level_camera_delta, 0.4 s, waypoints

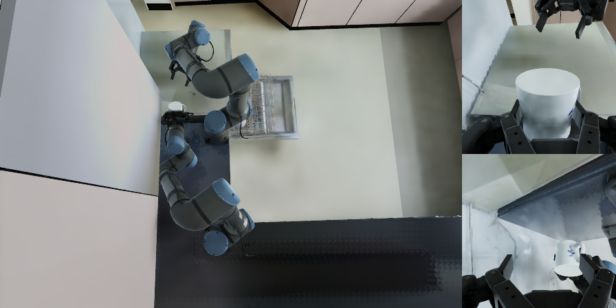R -284 1369 666, -38 49 -78, 88 -9 -48, 88. L -293 1380 505, -15 62 77, 99 9 12, 67. Camera 2418, 0 98 20, 100 0 0

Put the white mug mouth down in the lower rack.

R499464388488474501500 L500500500500500500460
